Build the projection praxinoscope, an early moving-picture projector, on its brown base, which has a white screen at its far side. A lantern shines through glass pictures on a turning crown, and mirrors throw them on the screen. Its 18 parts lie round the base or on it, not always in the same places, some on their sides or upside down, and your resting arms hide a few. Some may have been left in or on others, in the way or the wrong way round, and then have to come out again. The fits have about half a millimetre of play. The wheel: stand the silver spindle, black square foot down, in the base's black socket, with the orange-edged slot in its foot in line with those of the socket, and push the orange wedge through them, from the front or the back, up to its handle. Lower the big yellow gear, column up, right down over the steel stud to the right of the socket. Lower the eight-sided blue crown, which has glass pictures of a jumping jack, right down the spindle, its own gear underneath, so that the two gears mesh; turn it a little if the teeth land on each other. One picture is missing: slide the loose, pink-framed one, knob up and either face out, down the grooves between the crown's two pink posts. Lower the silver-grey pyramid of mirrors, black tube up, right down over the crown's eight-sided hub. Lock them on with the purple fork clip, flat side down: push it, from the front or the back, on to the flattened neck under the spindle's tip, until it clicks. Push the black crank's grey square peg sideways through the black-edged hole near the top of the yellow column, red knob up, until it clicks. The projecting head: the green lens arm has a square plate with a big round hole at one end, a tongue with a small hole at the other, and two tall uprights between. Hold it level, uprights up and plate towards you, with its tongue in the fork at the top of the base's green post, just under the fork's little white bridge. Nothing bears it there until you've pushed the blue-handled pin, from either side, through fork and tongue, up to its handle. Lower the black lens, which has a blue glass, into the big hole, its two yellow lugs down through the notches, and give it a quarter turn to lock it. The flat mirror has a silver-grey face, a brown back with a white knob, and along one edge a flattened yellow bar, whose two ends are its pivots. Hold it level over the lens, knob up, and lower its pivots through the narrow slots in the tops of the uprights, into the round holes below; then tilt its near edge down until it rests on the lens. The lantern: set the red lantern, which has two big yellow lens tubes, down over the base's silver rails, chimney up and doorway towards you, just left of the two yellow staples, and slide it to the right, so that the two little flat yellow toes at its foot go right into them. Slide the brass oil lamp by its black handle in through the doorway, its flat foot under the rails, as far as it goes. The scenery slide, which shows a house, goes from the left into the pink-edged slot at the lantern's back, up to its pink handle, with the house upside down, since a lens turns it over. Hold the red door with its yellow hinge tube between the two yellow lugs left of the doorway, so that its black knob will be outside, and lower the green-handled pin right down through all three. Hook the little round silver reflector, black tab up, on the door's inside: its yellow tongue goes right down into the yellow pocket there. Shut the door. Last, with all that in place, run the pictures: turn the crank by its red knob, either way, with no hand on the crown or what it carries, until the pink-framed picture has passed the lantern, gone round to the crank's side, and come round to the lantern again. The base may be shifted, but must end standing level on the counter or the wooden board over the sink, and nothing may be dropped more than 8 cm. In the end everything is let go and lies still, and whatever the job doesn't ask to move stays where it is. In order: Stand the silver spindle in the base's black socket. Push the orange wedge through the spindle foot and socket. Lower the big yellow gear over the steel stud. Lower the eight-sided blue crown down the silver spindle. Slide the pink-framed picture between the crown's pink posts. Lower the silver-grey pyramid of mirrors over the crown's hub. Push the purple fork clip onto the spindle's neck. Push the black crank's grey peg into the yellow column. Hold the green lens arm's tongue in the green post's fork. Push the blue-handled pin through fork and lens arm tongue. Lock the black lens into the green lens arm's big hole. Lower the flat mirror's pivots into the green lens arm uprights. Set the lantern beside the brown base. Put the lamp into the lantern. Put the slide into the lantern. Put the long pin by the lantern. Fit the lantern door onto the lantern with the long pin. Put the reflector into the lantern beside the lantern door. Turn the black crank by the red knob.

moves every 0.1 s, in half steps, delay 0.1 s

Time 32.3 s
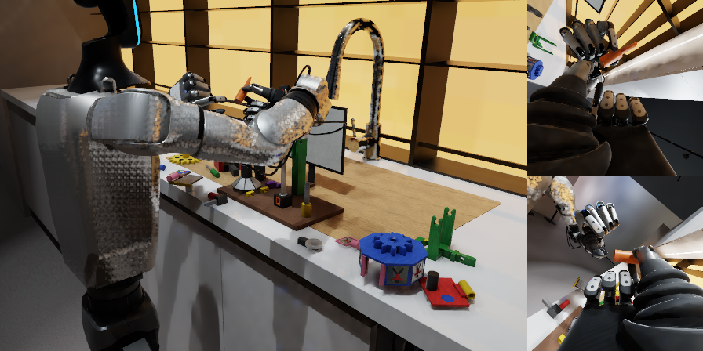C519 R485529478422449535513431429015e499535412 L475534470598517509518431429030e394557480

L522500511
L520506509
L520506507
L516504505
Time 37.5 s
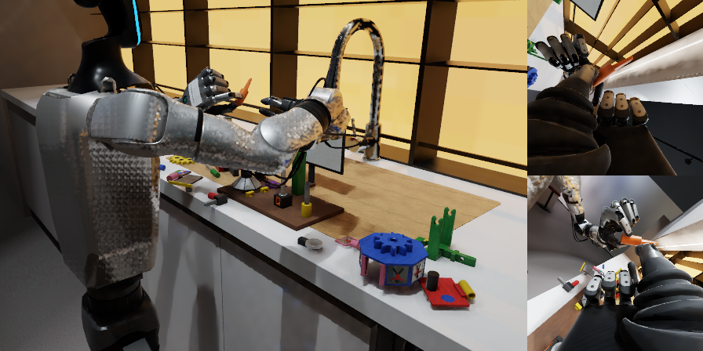C519 R496535472422455544500430428023e501537405 L483533474598518511520431430014e402557483

R515474461517528473500 L496522486502500512490
R515476463517528473500 L493544474505500524490
R513478470517526475500 L493564460507502532490
R511478474517526475500 L496574456507502534490
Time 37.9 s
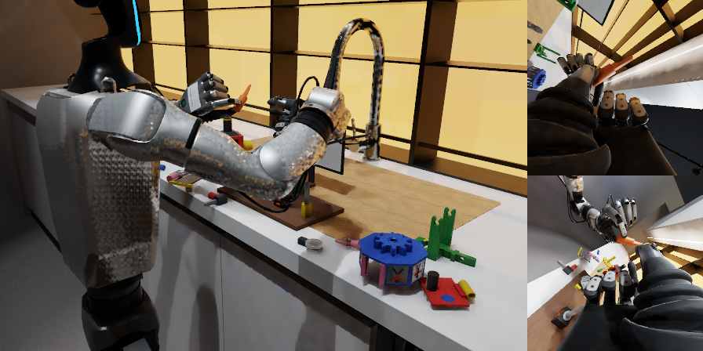C519 R500534465425465555475437426023e501542394 L482537472596525512526434429014e400557482

R509480480515522479500 L499566462505502530490
R509480478513520482500 L501568464507502532490
R513482478513522482500 L503574464507502534490
R511486480511520482500 L501572466507502532490
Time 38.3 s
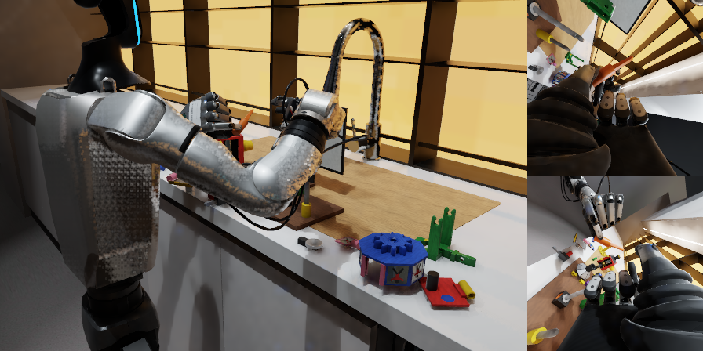C519 R502533462429471564457445428023e499546387 L482548466590542513537443427014e398557482

R511486480513522480500 L503574466505502532490
R513486478513524480500 L505578464505502536490
R513486480511522482500 L503566468505504530490
R515484477513524480500 L503570470507504534490
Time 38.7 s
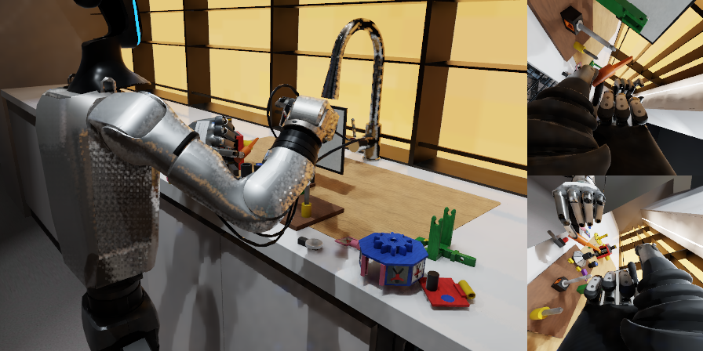C519 R505533458435475572442454432024e496549382 L483560461580558515547453425014e400558482

R519488473513528476500 L505576470507502540490
R515490477511522482500 L503558476505502532490e524496509
R517488477511524478500 L499558478503502534490e526494511
R521490473511528476500 L501562480503502540490
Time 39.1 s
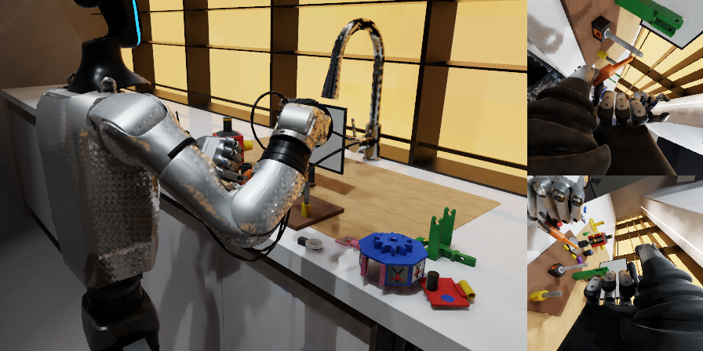C519 R507532455444478580428466439024e493552377 L485570457567572518555468423014e406558483

R525494467513534472500 L505564480506502546490
R527490465515534469500 L503564484506502550490
R531488461515536467500 L502556492506502550490
R533488459513536468500 L504550498506502550490
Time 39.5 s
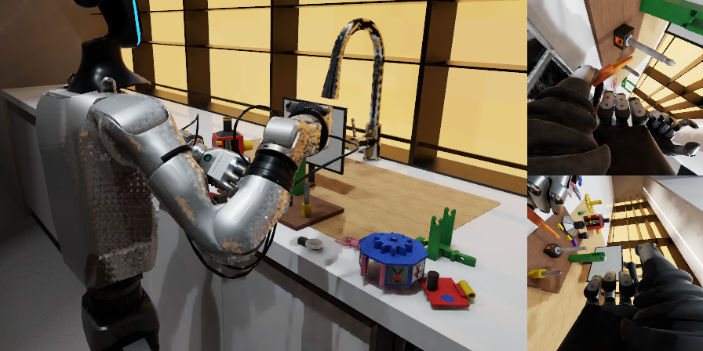C519 R512533449457481588413482454024e487556372 L487578455547586521561486422014e415556484

R533490457513536468500 L506542506506502548490
R532490455513536470500 L506536510506502546490
R534492453513536468500 L500526508503500530490
R536492449513536468500 L494516502501500516490
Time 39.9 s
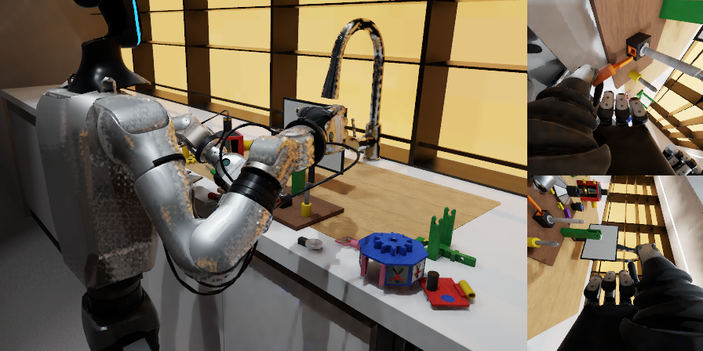C519 R517533443471481594405498470024e482559369 L489583456528593525561503421014e424553485

R538492447513536468500 L494508498498500506490
R538494445511536468500 L498502496
R538496445509534472500
R532498451507530474500
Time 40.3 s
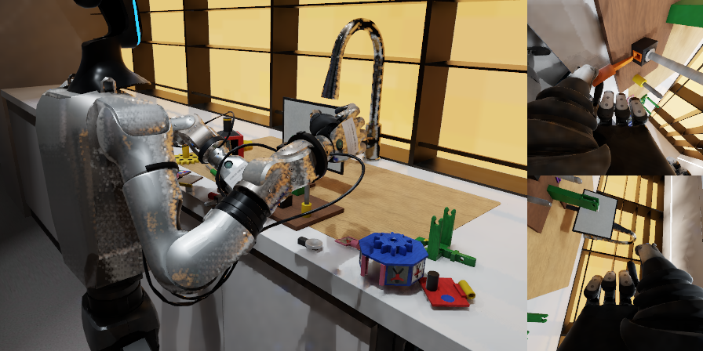C519 R525532434489476597402518494024e475563367 L489584456523594525562505422014e426553485

R527498457505524480500
R517500471504516486500
R513502476502512490500
R513504478502512492500
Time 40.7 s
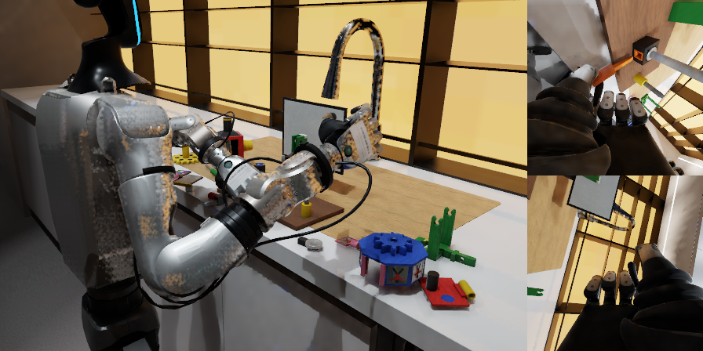C519 R529531429497474596404527504024e473564368 L489584456523594524561505421014e426553485

R511504478502512492500
R511504480502512492500
R509504480502510492500
R509504480500510492500
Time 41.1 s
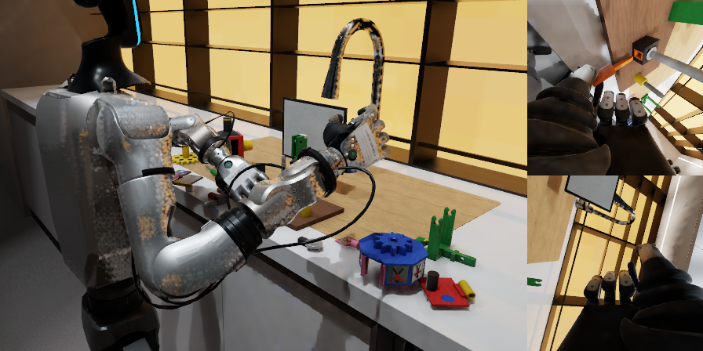C519 R531531426501472596405531510024e472565368 L489584456523594524561505421014e426553485

R507502482500510492500
R506502486500508494500
R504504490
R500504492
